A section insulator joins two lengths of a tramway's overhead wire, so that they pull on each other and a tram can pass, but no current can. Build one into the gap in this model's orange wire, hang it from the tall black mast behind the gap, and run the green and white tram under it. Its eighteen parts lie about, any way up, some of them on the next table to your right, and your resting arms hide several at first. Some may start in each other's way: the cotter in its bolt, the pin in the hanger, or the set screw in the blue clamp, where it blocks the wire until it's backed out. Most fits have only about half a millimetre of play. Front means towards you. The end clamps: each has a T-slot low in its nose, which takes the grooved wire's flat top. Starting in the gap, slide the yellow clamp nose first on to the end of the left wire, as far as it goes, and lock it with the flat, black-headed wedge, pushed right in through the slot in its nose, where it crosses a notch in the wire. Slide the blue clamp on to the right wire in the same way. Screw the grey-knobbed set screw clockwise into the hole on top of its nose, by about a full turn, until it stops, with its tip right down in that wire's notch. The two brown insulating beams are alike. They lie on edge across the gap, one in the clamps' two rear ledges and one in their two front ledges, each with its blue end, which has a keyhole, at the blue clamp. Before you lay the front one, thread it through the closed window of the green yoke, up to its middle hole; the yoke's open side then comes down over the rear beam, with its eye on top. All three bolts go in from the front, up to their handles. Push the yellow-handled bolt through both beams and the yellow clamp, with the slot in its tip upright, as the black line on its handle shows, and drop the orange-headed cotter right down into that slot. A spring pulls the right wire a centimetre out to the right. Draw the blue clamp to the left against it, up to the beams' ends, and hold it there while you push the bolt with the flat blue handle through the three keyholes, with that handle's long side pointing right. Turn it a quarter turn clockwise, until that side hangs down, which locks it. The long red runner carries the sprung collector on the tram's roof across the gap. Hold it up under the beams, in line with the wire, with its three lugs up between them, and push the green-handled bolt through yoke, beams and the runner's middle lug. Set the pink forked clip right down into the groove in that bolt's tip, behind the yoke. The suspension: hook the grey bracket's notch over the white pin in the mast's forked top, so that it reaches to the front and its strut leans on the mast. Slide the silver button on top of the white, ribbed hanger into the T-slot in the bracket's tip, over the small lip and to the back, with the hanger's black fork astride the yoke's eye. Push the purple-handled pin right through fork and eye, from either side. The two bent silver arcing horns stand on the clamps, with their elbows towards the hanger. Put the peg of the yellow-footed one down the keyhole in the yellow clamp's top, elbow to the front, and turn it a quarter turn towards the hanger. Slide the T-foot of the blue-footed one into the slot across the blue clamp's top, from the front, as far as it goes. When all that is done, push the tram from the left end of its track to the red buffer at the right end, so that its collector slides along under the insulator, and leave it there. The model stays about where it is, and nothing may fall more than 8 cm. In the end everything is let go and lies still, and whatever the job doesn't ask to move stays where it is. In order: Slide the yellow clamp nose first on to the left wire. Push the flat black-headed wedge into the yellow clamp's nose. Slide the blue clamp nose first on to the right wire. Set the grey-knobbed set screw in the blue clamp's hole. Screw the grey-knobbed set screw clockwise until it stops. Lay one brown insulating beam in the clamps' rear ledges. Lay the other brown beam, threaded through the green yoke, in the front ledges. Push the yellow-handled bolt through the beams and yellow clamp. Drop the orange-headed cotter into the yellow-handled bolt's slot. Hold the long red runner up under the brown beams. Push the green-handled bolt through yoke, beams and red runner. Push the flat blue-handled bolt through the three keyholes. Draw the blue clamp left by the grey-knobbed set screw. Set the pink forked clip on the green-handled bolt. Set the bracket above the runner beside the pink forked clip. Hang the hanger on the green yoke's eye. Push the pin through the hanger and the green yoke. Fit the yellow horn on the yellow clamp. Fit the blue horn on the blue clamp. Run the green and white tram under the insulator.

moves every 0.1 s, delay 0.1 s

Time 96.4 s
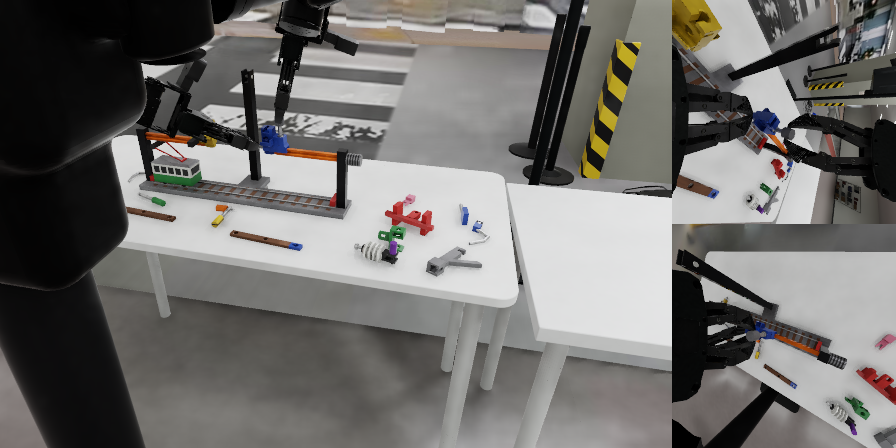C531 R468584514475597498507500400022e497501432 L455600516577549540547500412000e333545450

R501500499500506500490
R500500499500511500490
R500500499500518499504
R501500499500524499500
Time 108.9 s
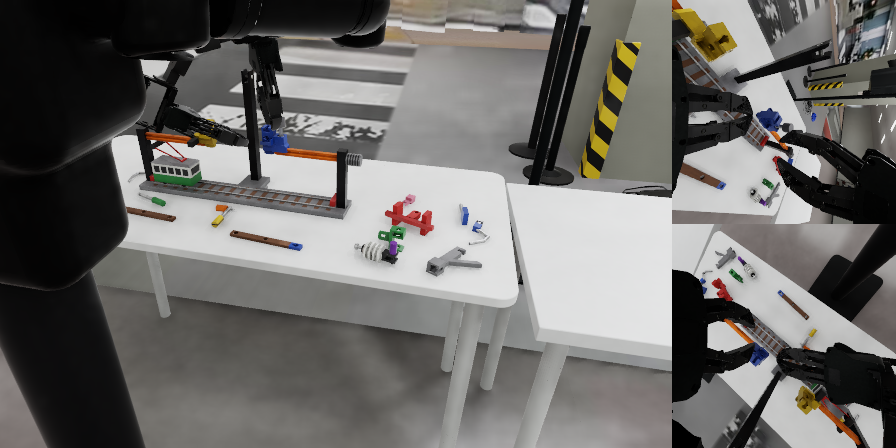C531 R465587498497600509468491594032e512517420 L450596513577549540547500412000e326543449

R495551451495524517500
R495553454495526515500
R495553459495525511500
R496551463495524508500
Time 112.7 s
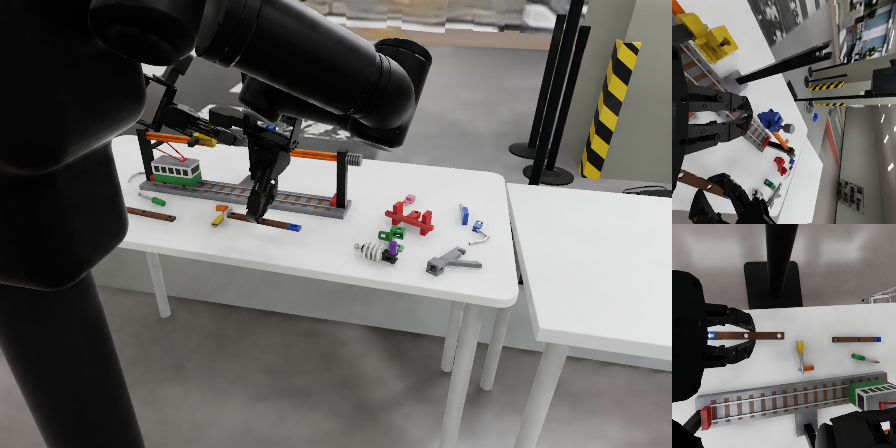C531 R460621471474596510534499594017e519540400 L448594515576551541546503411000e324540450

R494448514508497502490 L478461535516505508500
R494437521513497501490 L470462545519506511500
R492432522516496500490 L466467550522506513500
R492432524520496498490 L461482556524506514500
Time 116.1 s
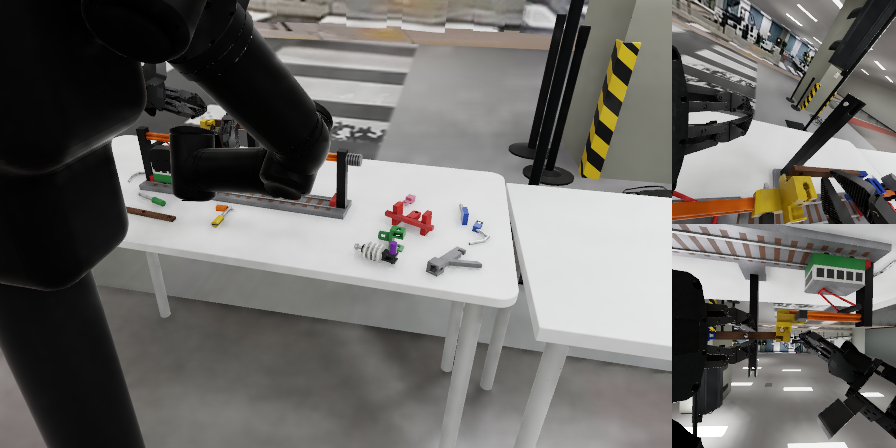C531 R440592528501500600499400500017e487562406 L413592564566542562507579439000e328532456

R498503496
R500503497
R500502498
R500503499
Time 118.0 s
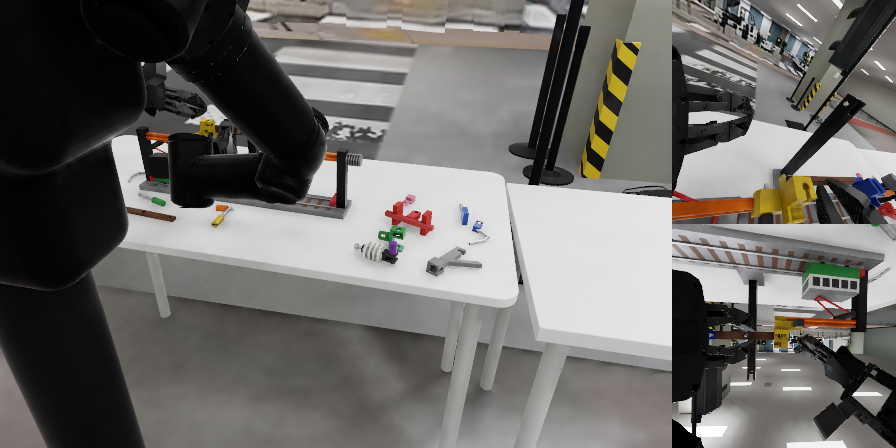C531 R438595527500500600499400500018e486563405 L413592563565544562506578438005e325531455

R500501500500500500507 L495491467495500507528
L495490455493500510514
R500497492 L496490443491500514505
R500496483 L496492436490500516500
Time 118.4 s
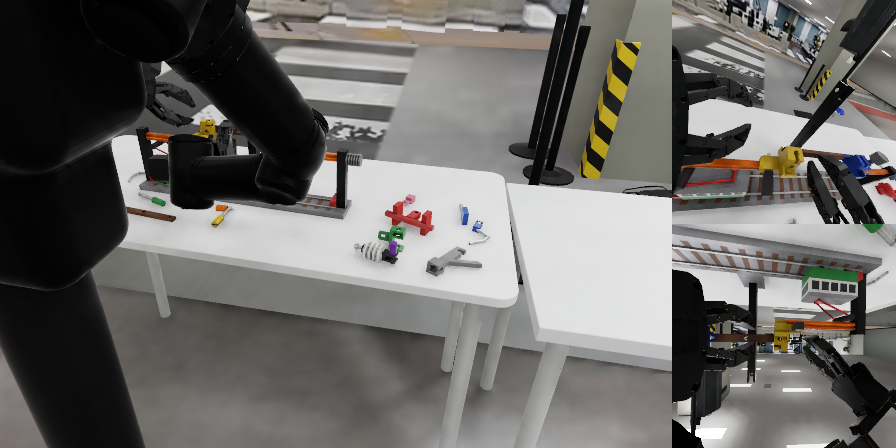C531 R439595526500500600499400500026e486564404 L408591547555560558496571430033e315524453

R500498474 L495497433488500518500
R500498471 L493503434487500520500
R503498475503497496500 L493510437486500521500
R506497479506495493500 L493517440486500523500
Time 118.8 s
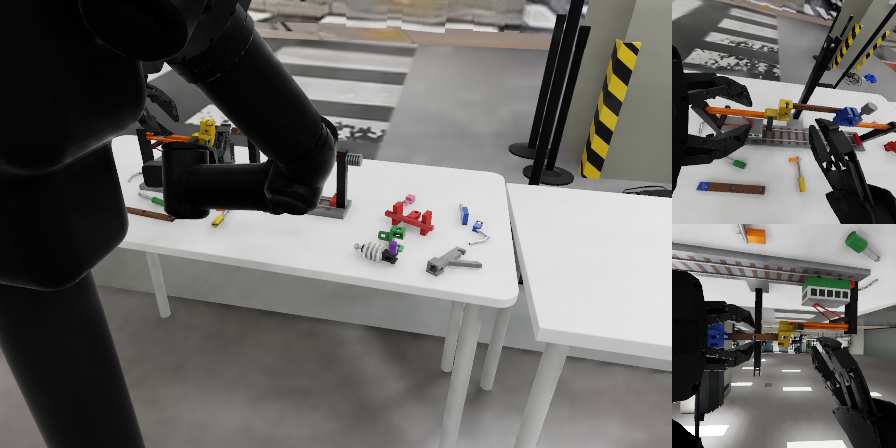C531 R439595515499499600497400499026e492564399 L403594520532584544480552417033e316517455

R517497483511491485500 L492529447485499525500
R522497485514487478500 L492537452484499525500
R531501487513484473500 L491543465485498524500
R530500486513481472500 L491545475487498523500
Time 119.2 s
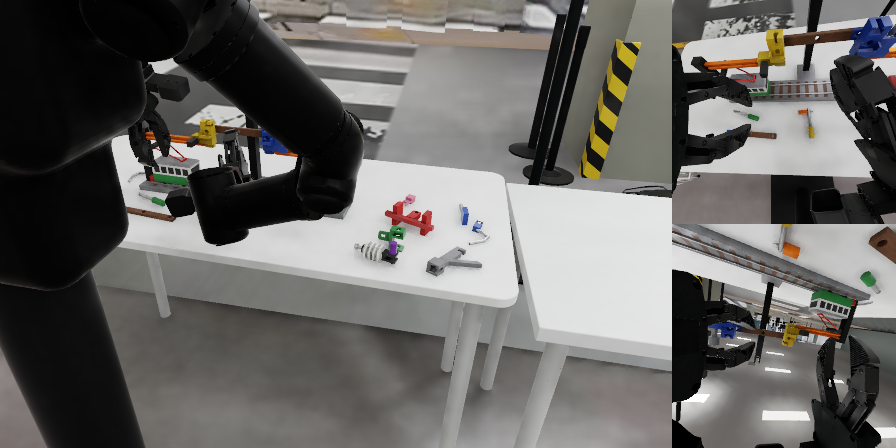C531 R446595508478485596472406479026e504559395 L400609499500597522467521408033e335515462

R532501486511479472500 L492540486490498518500
R531502487509478472500 L493535493492498514500
R532502488506477472500 L494526499495498510500
R532503488503476472500 L496519500497498507500
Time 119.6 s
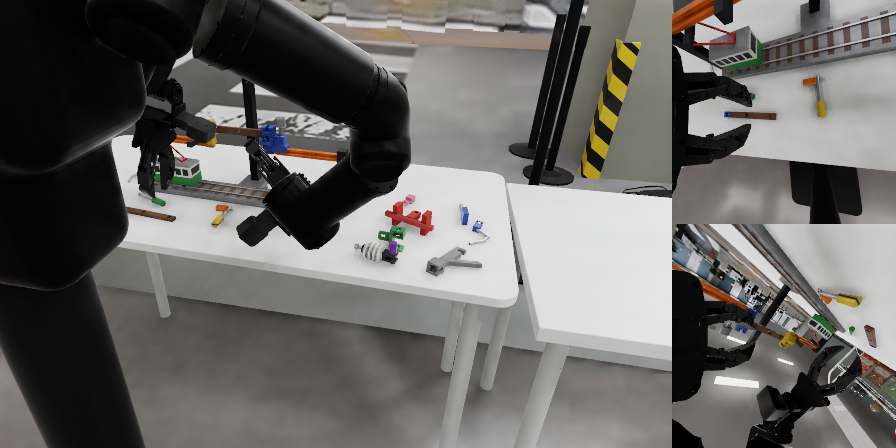C531 R457597501442490581450427454026e518545394 L399624494478597510466502406033e353517464

R533502489501476472500 L497509501498499503500
R533502490499476473500 L499503500
R533503490496477473500
R533503491493477472500
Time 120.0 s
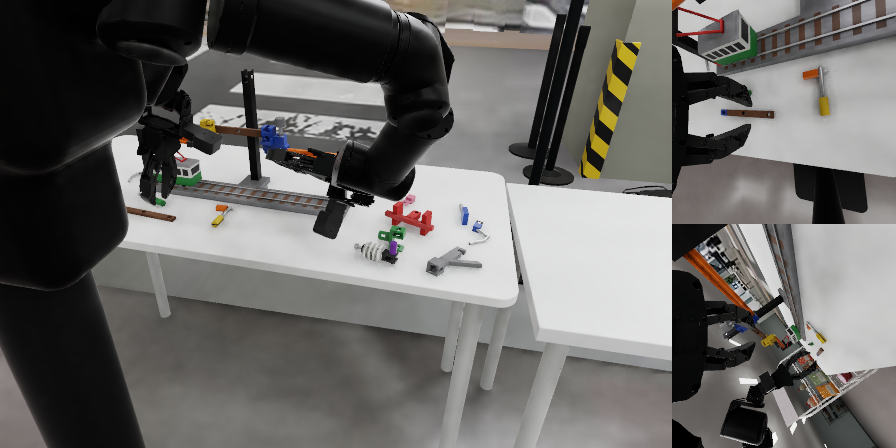C531 R469601494418521554445446437026e526529397 L398626495476597508467500406033e357519463

R532502491491478472500
R530502493490480473500e498470518
R527503493488482472500e493472522
R525502495488484472500
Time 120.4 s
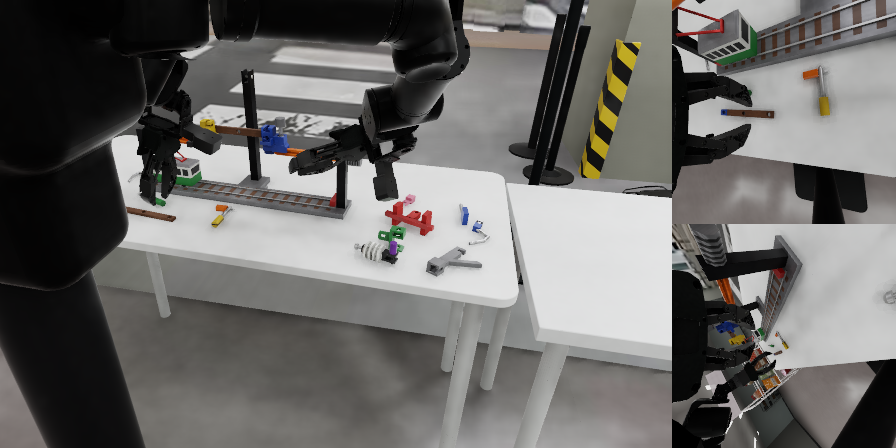C531 R482606487424562521445456429026e525516405 L398626494476597508467500406033e357519463

R523501494488484471500
R525505492487485470500
R524506491487486469500
R525507491488486468500
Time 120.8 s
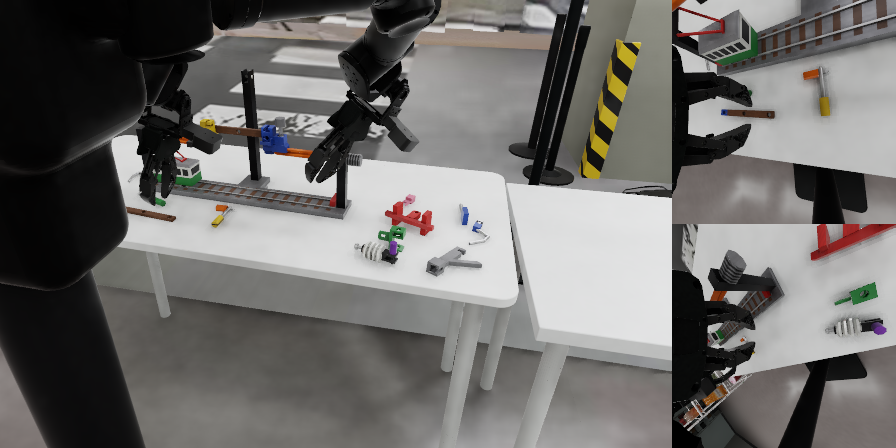C531 R492609483457590492444466424026e516506417 L398626495476597508467500406033e357519464

R525508489488487468500
R526510488489488467500
R529512487490488467500
R531514487491488466500
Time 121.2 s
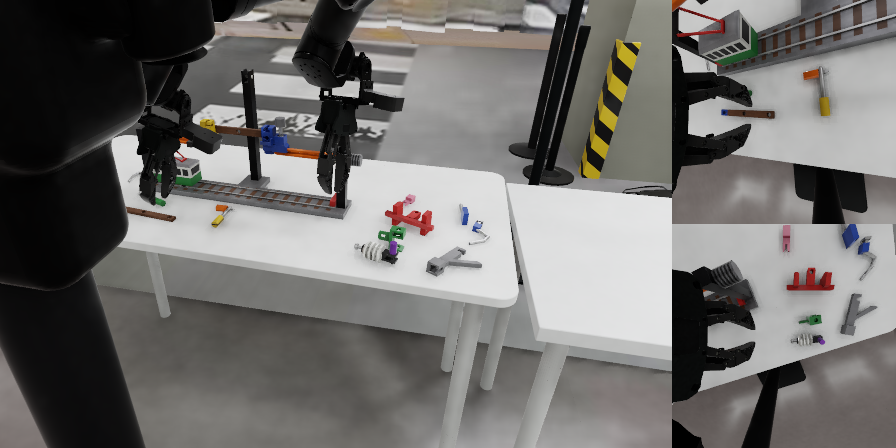C531 R503613478505596472445480419026e500503430 L398626495476597508467500406033e357519464

R532517485492488467500
R531518484493488469500
R529518485495489474500
R525517487497489479500e484533501
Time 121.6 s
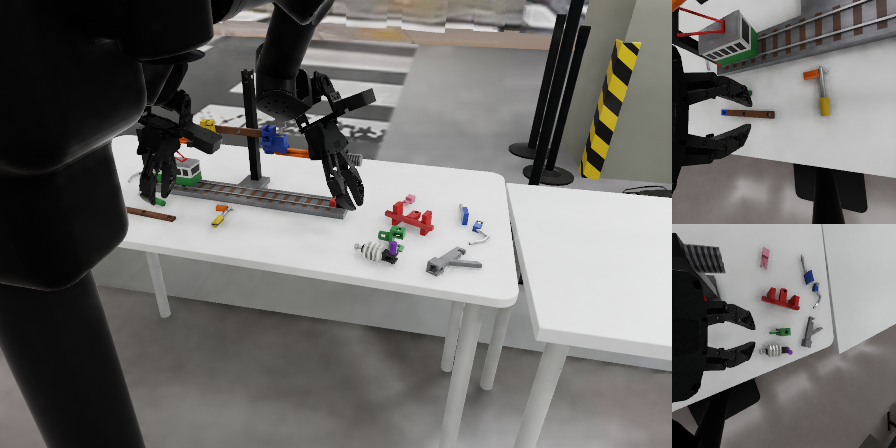C531 R516620472550581469454495412026e486511436 L398626495476597508467500406033e357519464

R519513490498492485500e494528498
R509513490498495491500
R503506497499497496500
hold
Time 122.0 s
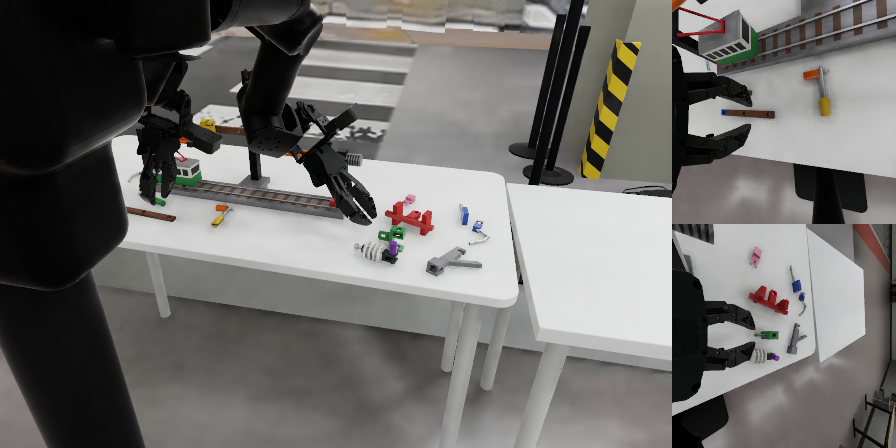C531 R522625468565571472461499408026e482519437 L398626495476597508467500406033e357519464

R500499502
R500499502
R500499502
R500499502
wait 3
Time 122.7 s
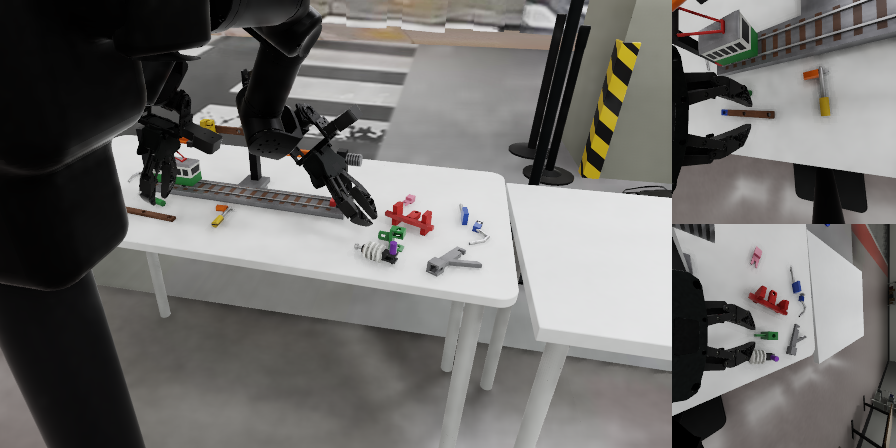C531 R522624469565571473462500408026e482520436 L398626495476597508467500406033e357519463

hold
R505506497 L497508502501500500500
R511513495 L495516503502500501500
R514516492 L493521501
R514516492 L495521500
R513513493 L496518501
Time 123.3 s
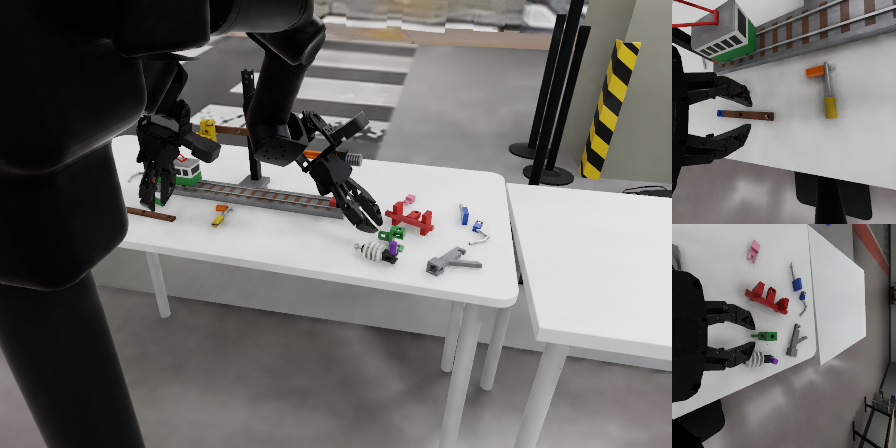C531 R526629467565571473462500408026e484523435 L396632496475596510467501406033e357522463

R511511493e510513493 L497516500
R506506496500501500474e508510494 L499509499500500500467
R500505494500502501474 L500504498500500500467
R499502498500500500482 L501501499500500500475
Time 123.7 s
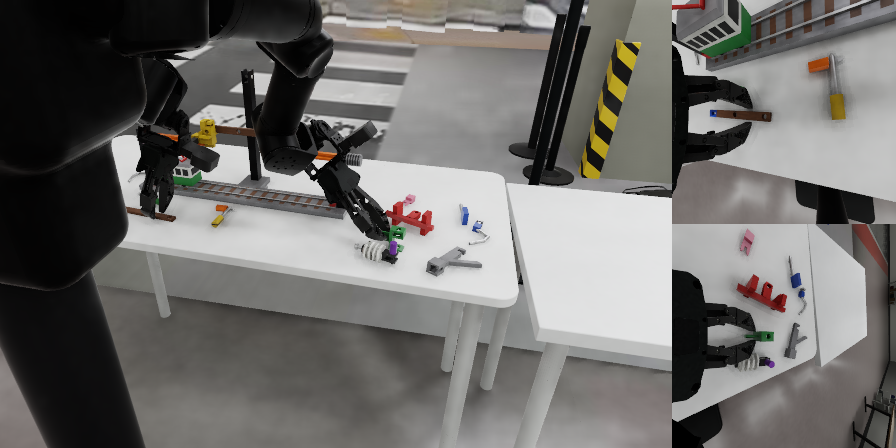C531 R529632466565571473461500408007e486526433 L395636497475596510467501405017e358525462

R500501498500500500494 L501501499500500500484
R500501498500500500494 L501501499500500500484
R500501499499500500494 L501501498500500500484
R500493499 L501493499
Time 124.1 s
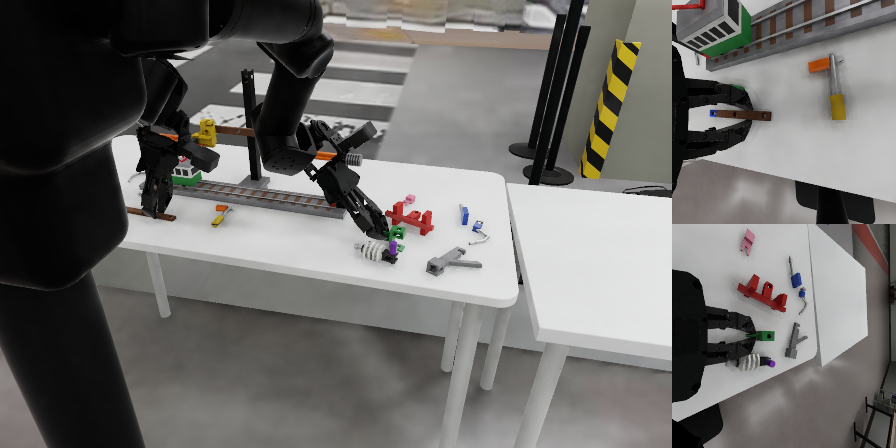C531 R529632466565571473461500408007e487525433 L395636497475596510468501405017e357524462

R500486499 L501486499
R501478500 L501478501
R501475501 L501475502
R501479501 L501478502
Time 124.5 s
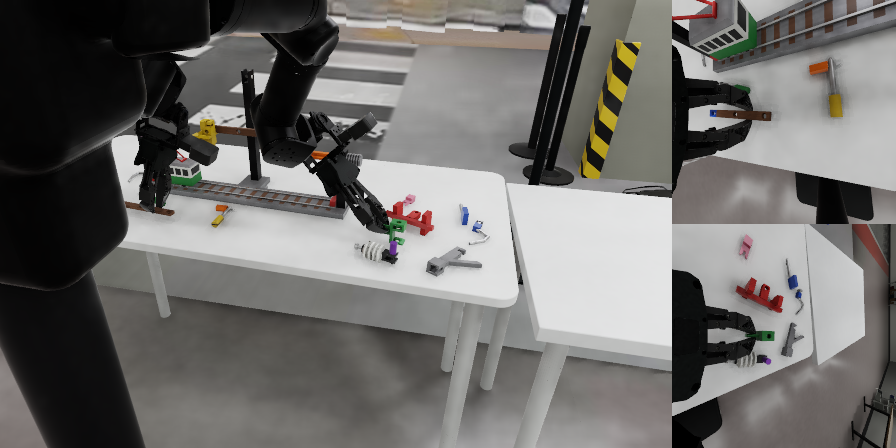C531 R529625466565571473462500408007e488520434 L395629496475596509468501405017e356521463

R500484500 L501483502e493492502
R500492499 L500491501e495497501
R501497499 L501497500
R501499499
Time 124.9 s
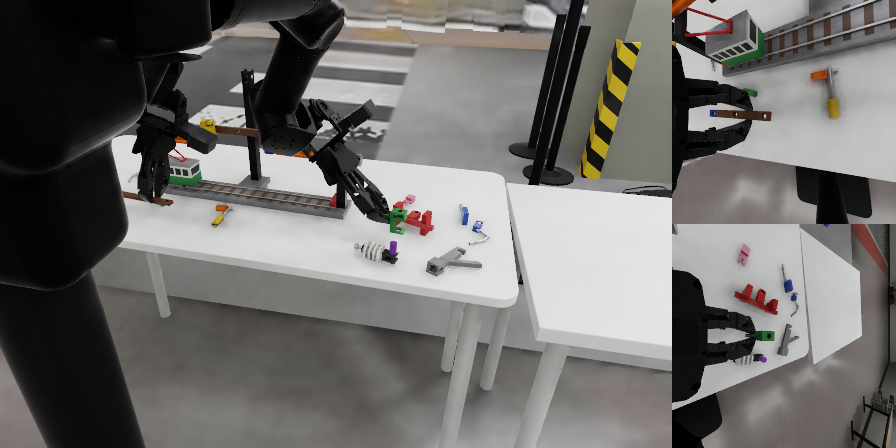C531 R529621466565571473462500408007e490516434 L395626496475596510468501405017e355518464

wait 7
R500495499503504501494 L501497498499497498490
R499491497505507501494 L502495497498493496490
R496485499509512502494 L503493496497488493490
R491482499511515503494 L505492494496485492490
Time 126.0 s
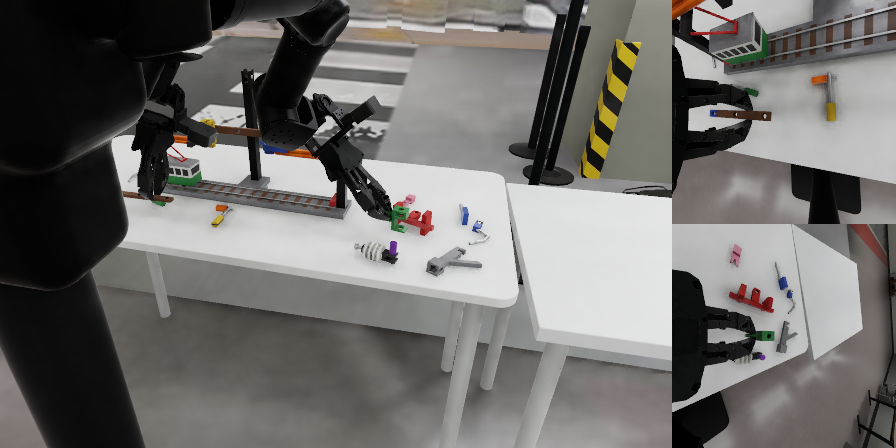C531 R529618464561573470452505413007e493514433 L396623495479598505477500403017e352519464

R488479502513517504494 L506490495495482490490
R484479503514519505494 L508489495494480489490
R480479505515520505494 L507488497494478489490
R478481507515519505494 L509488497494478488490
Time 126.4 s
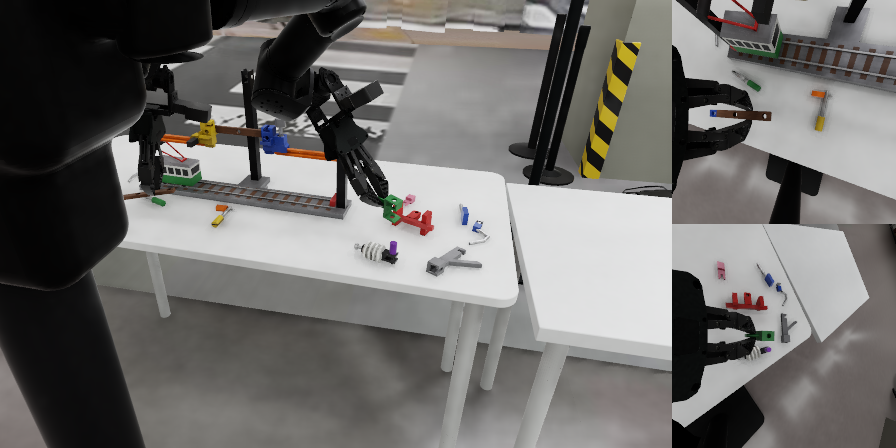C531 R523610463549582470430516431007e498509431 L398618493494600494504494400017e345522463

R478478512516520504494 L508489498494478488490e484508496
R477476514517522503494 L507490498494478488490e485508496
R473477516517523503494e505481497 L507488503495479489490
R471477517518524504494e510477493 L507490501494478488490
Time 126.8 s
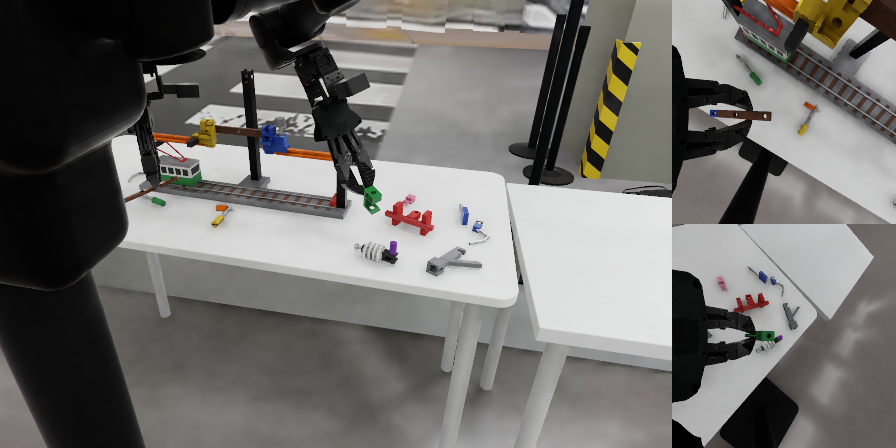C531 R514604466537589475414523454007e500501431 L401613493513598487533483407017e339526461

R468477521519526504494e513472490 L509490500494478488490
R467477521519527503494e517469486 L506490505494478489490
R464478522519528502494e518470484 L506491506494478489490
R464481519517527502494e518475483 L506492505493478489490
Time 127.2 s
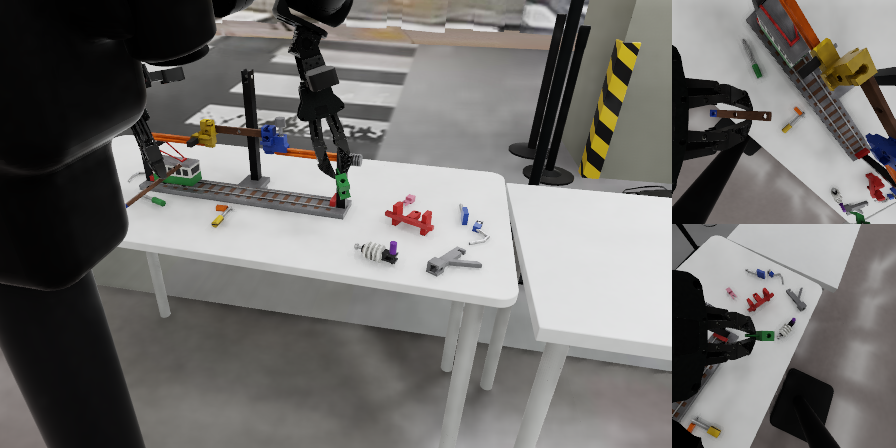C531 R499597475525596488403524491007e504493427 L405609493534593486555469423017e333532457

R464487517514522503494 L506493505493478488490
R461491517513519504494 L506493505494478488490e473509486
R456492520513518504494 L505495506494477489490e468505485
R453492521514518503494 L501498507494479492490
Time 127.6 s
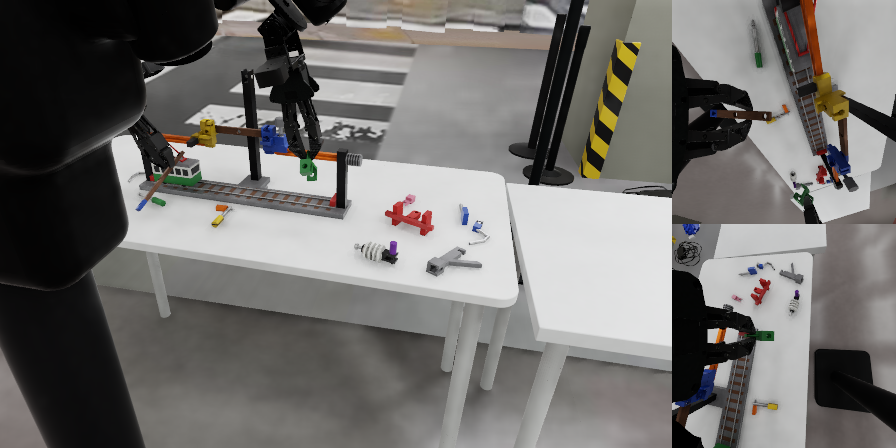C531 R483593483518598501405517527007e508487423 L409603496554584493570451447017e324538451

R451494522513518503494 L506498504493480490490
R449496522512517504494 L507496507494479489490
R455498520511514503494e490511511 L507496507494479489490
R460500515509511502494e489514511 L508496506494479489490
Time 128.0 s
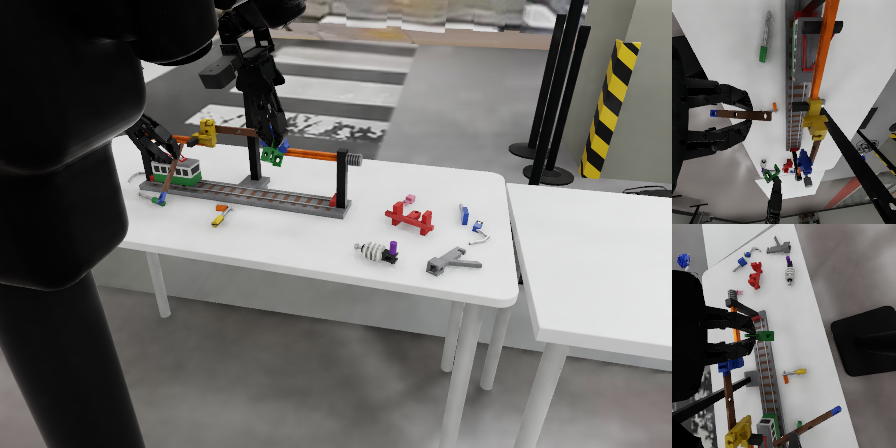C531 R465590494516597516415506553007e505487425 L412601499567574504573436474017e315543443

R469502511506507503494 L508495507494479489490
R476502508503504502494 L508495507494480489490
R489501504501503501494 L508496508494480489490
R495500501 L508496509494479489490
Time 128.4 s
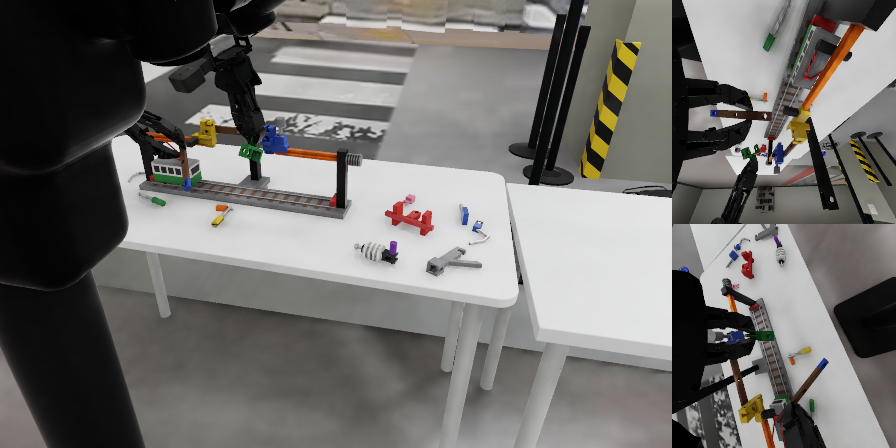C531 R455590498515597521420500560007e502490428 L415598504574564521565424501017e310550433

L508496509493479489490
L510495509493480489490
L510496510494481489490
L509496510495481489490
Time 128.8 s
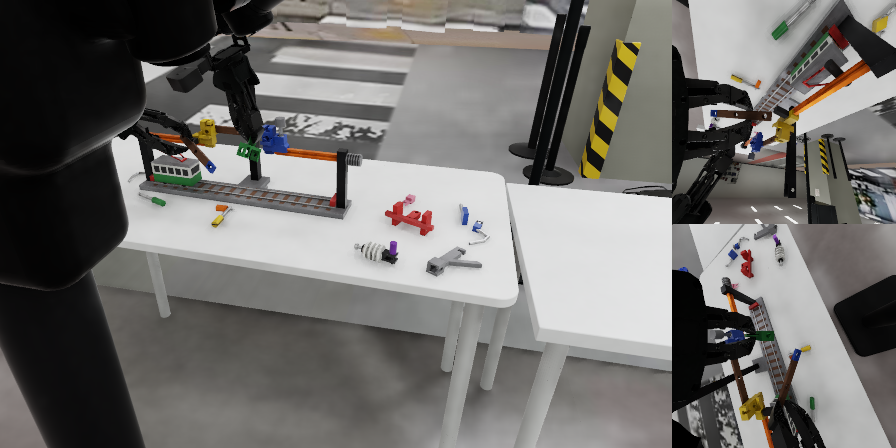C531 R456590498515597521420500560007e501490429 L419595510575554538548416526017e310557425

L508498509496484491490
L507498507496487493490
L505498507497491495490
L504499505498494496490
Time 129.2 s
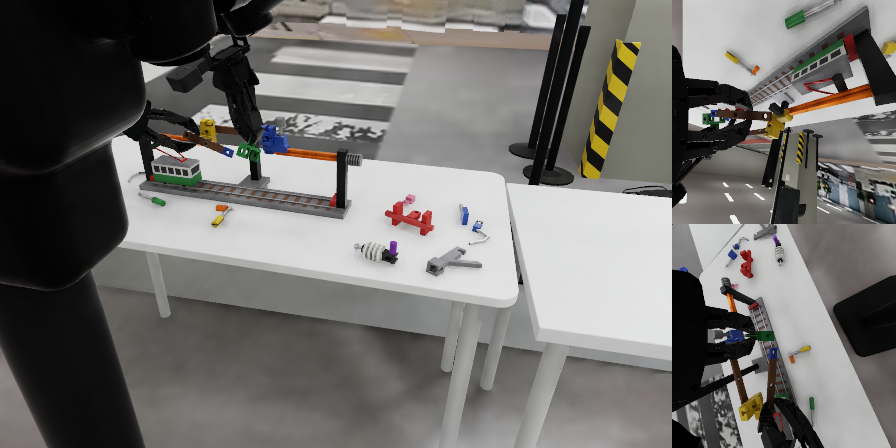C531 R456590498515597520420500560007e501491429 L422594513572549550533414538017e314563419

L501501503499497498490
hold
hold
hold
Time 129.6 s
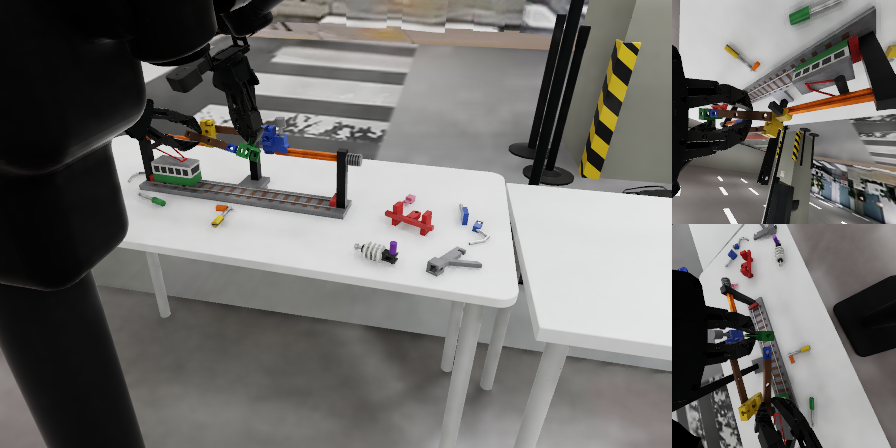C531 R455590498515597520420500560007e501491429 L422594514571548551530413540017e316564419

L502500499
L505500498499501501490
L506500497
L507498497499501500490
L506499496
L506498497
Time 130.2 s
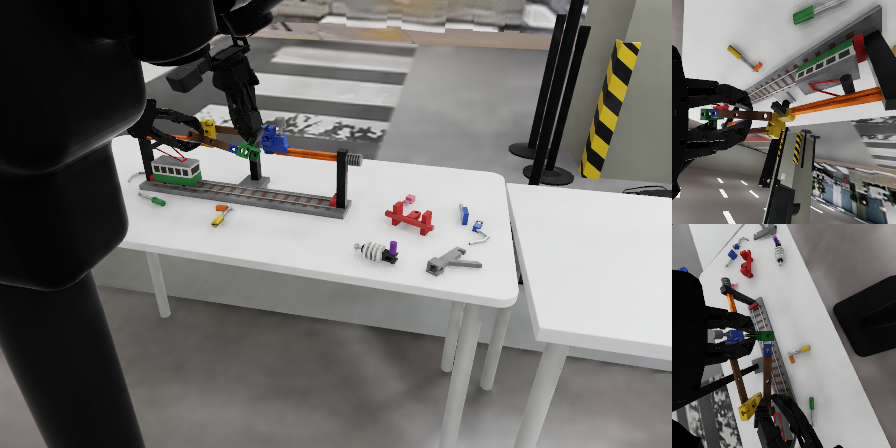C531 R455590498515597520420500560007e501491429 L424594513571550550531414541017e317565419

L505499497
L505500497
L504500497
L504500497
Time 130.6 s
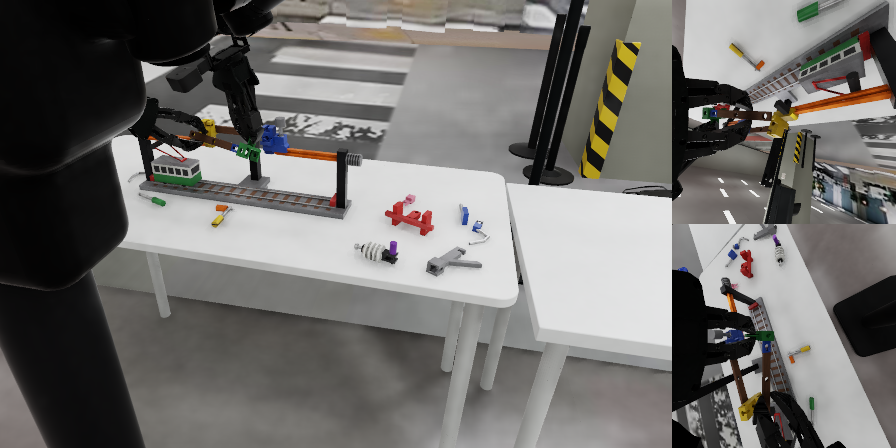C531 R455590498515597520420500560007e501491429 L425593512571549550531414541017e318565419

L504500497
L505501496
L506501495
L506501494
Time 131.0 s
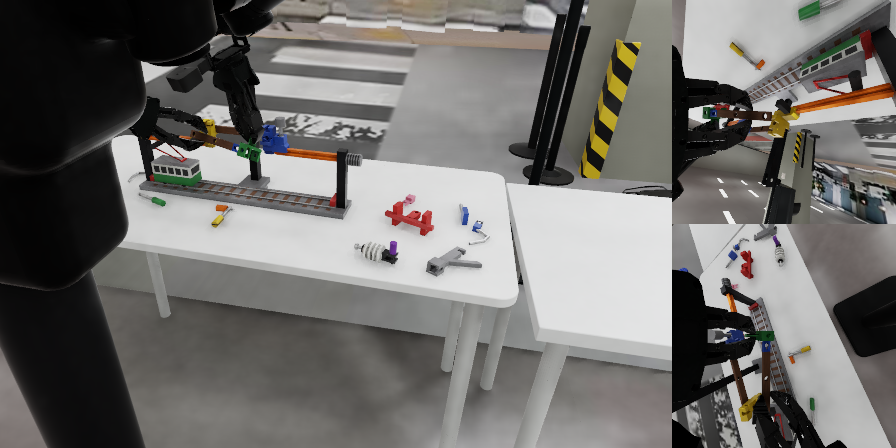C531 R456590498516597520420500560007e501491429 L426593512571550550531414541017e318565419

L506501494
L506501495
L505501495
L505501495
L505501495
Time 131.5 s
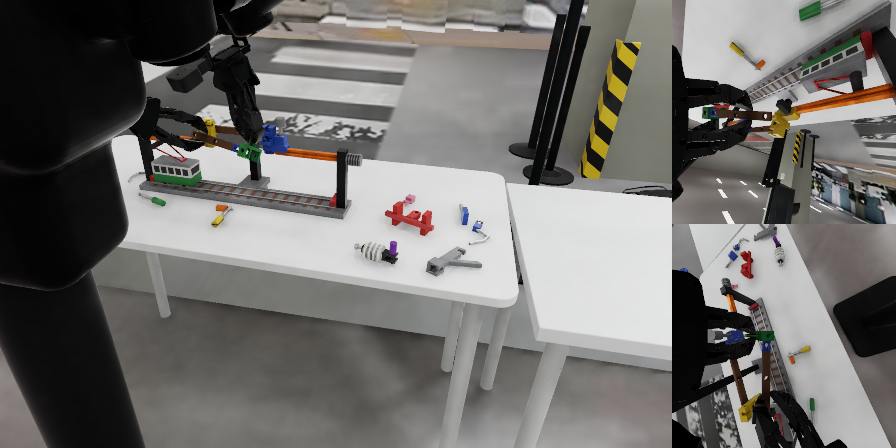C531 R455590498515597520420500560007e501491429 L427593511571550550531414541017e319566419

L502500498
R502501500
R502501500
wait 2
L500500499499500501490
L501500498499499501490
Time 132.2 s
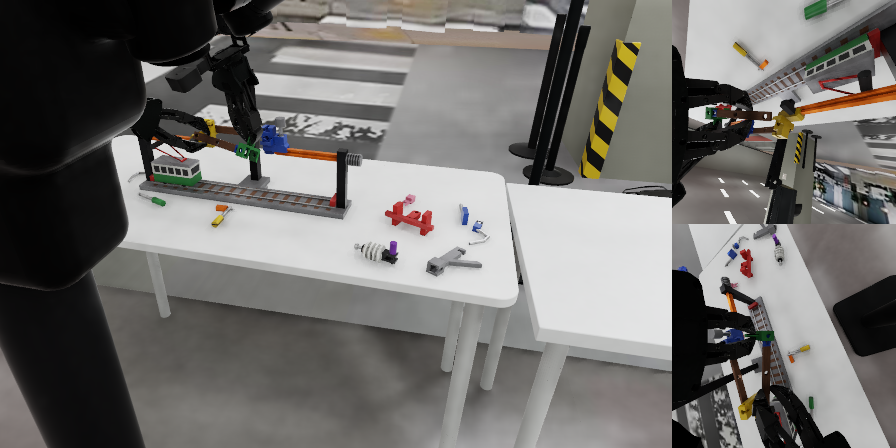C531 R455591498515597520420500560007e501491429 L428594510571550549532415541017e319566418

L503499497
L506500495499499501490
L512500490
L517499487
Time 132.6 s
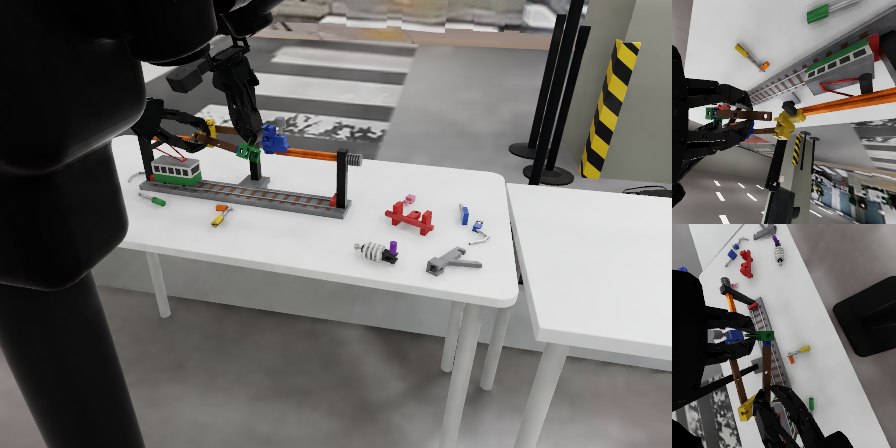C531 R456591498515597520420500560007e501491429 L429593509569552550532415542017e321567418

L519500485
L520500484
L520500485
L517500487
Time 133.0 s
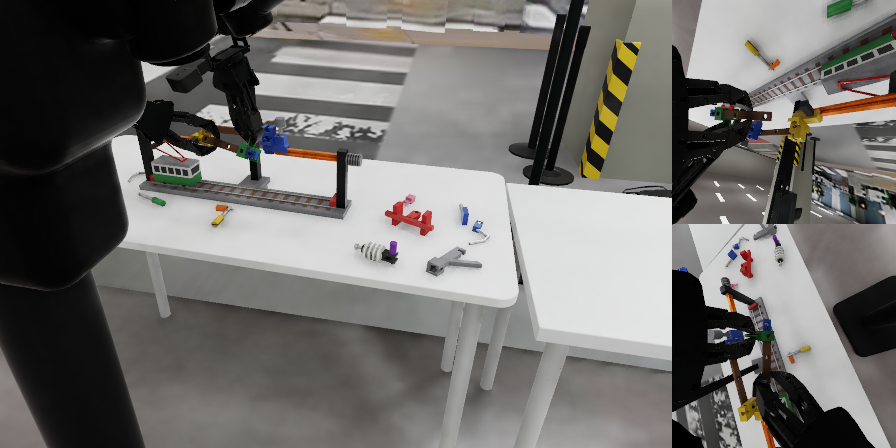C531 R456591498515597520420500560007e501491429 L437593503569552550532415542017e325569416

L513500489
L508500494
L507500494
L508500494
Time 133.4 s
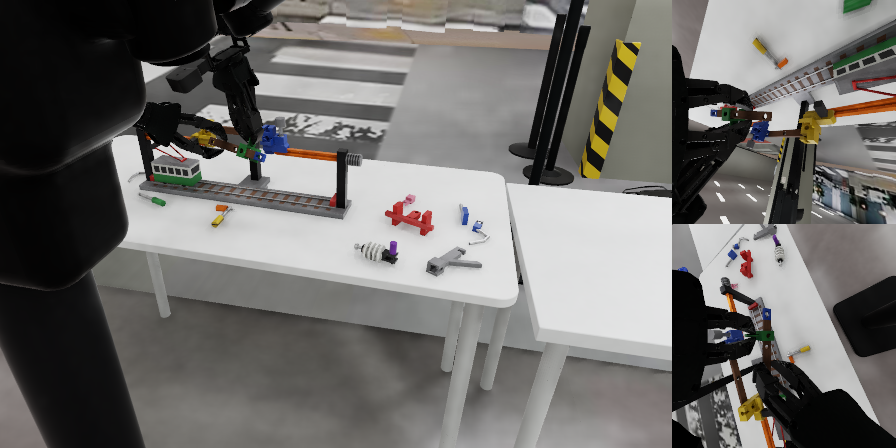C531 R455591498515597520420500560007e501491429 L440593501569552550532415543017e327571415

L508500494
L508500494
L506499495
L506499495
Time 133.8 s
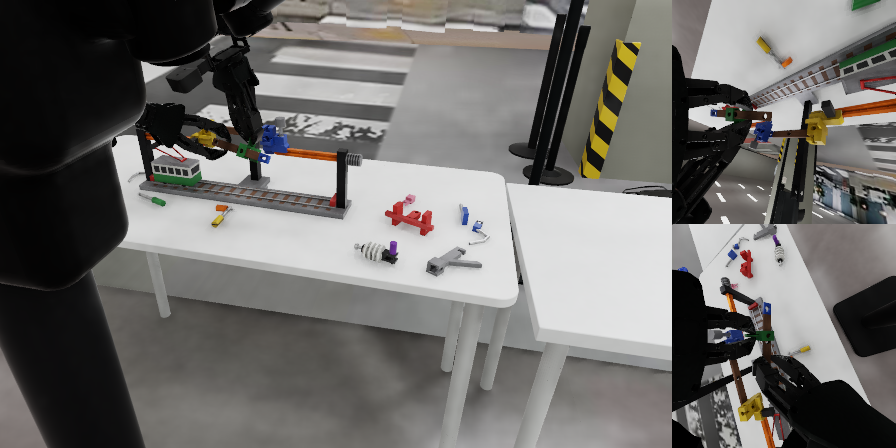C531 R455591498515597520420500560007e501491429 L442593499569552550532416543017e329572415

L506500495
L506500495
L505500496
L504499496
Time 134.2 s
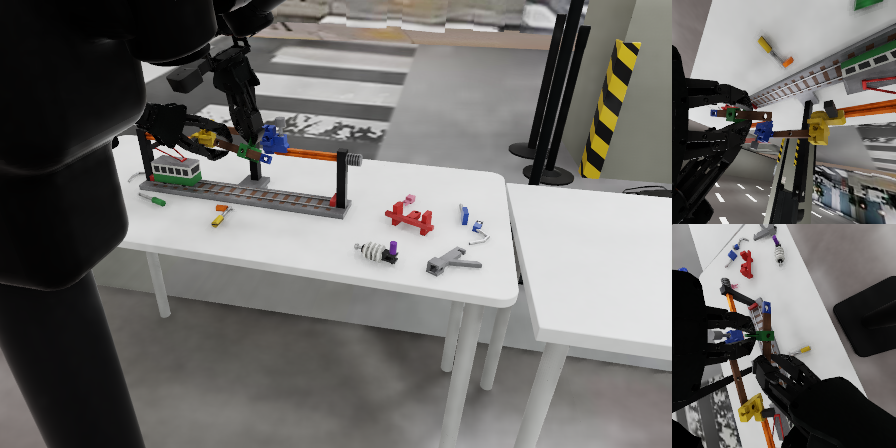C531 R456591498515597520420500560007e501491429 L443593499569552551532415543017e330572414

L504499496
L504500496
L504500496
L504499497
L503499497
hold
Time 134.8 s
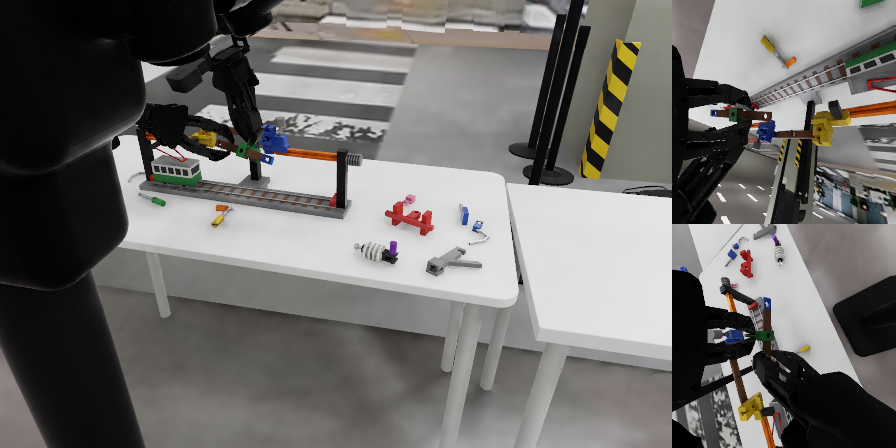C531 R455591498515597520420500560007e501491429 L444593497570552549532416543017e330572414

L498500502
L498500502
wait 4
L498500501
L498500502
L499500502
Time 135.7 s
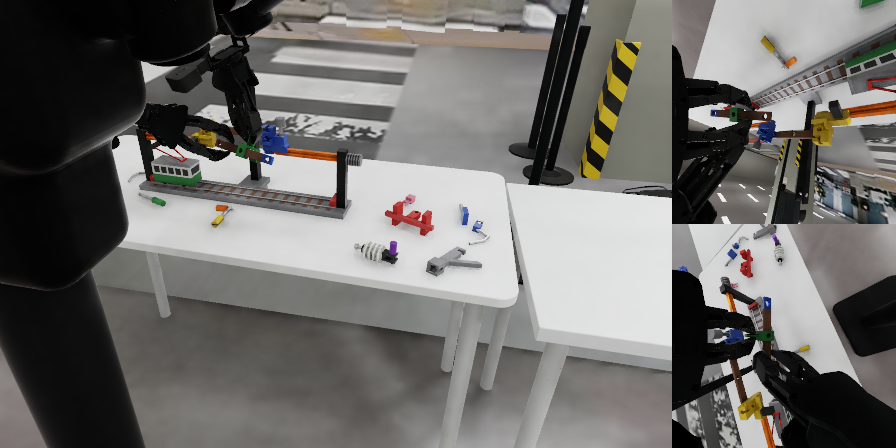C531 R455591498515597520420500560007e501491429 L444593498570552550532416543017e330572414

R501500500500500499514
R501500500500500499510
R500500499500500500507
R498500499
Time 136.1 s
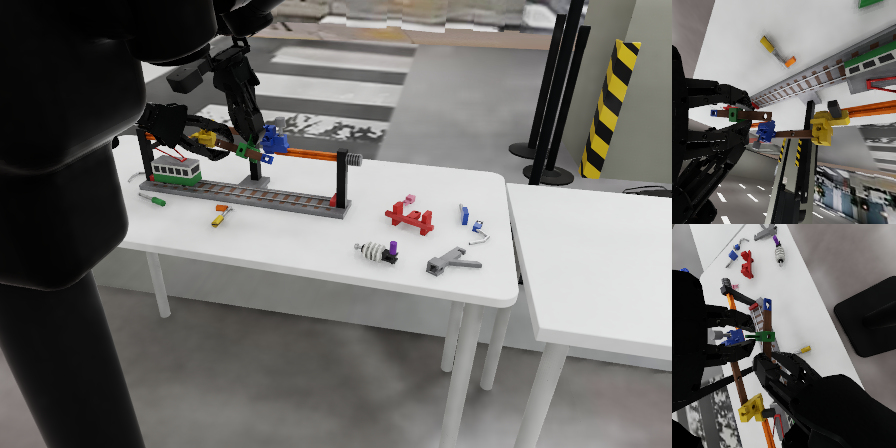C531 R456591498516597520420500560015e501491429 L444593498570552550532416543017e330572414

R498500499
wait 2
R498492498
R497485497
R497483497
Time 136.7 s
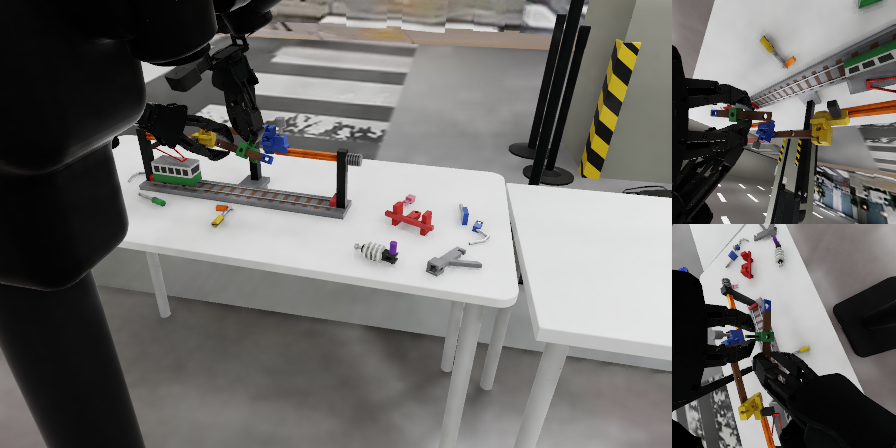C531 R455588497515597520420500560015e501490428 L444593498570552550532416543017e330572415

R498486497
R499489498
R499490498
R499493498
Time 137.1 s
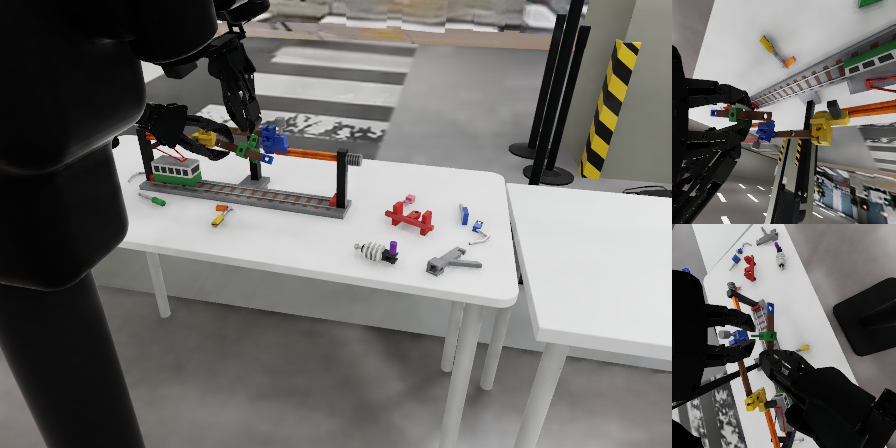C531 R454583496515597520420500560015e502487427 L444593498570552550532416543017e330572415

R499494498
R500494498
R500493498
R500493499
